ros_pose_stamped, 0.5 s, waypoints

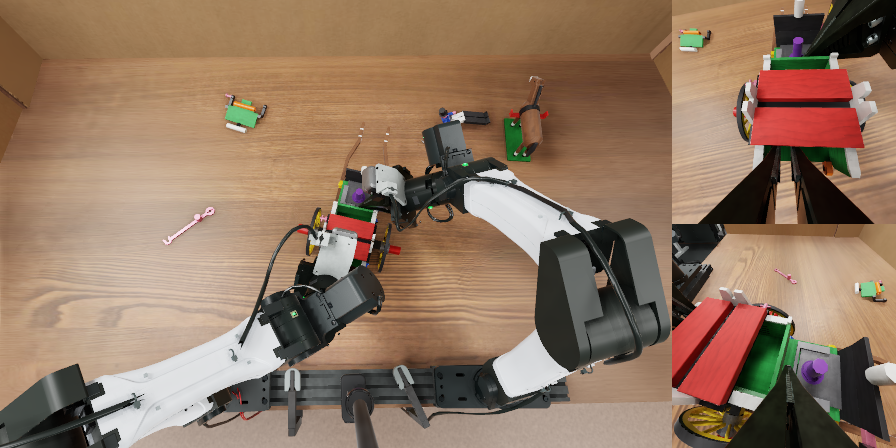R 324 -31 113, 2 82 -57, 100 -3 0, 0. L 221 29 114, 68 -14 -72, -24 -97 -3, 13. Camera 59 26 791, 32 0 -95, -2 -100 0
right_pose: {position: {x: 0.3243, y: -0.0314, z: 0.1129}, orientation: {x: -0.636, y: -0.619, z: -0.329, w: 0.323}}
right_gripper: {position: 0.0000}
left_pose: {position: {x: 0.2207, y: 0.0293, z: 0.1138}, orientation: {x: 0.921, y: -0.117, z: 0.371, w: 0.029}}
left_gripper: {position: 0.0130}

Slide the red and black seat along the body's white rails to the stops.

right_pose: {position: {x: 0.3244, y: -0.0314, z: 0.1129}, orientation: {x: -0.636, y: -0.619, z: -0.329, w: 0.323}}
left_pose: {position: {x: 0.2389, y: 0.0153, z: 0.1286}, orientation: {x: 0.917, y: -0.114, z: 0.379, w: 0.048}}
left_gripper: {position: 0.0117}
